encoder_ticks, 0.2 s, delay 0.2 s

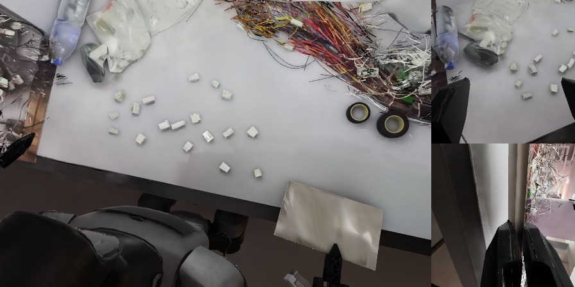R joints 55 -29 -41 20 -74 -59 -48, 25 -358 65, 93 -4 -35, 35 -2 93, 6. L joints 39 64 106 -37 -61 86 -57, 161 286 246, 77 -27 -58, -33 -94 0, 80. Camera 188 -175 713, 2 16 -99, 18 -97 -16
2670,1719,1587,2273,1210,1372,1507,6,2492,2779,3251,1625,1351,3023,1395,80

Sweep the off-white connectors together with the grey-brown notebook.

2732,1344,1571,2273,1108,1231,1374,0,2492,2779,3251,1625,1351,3023,1395,80
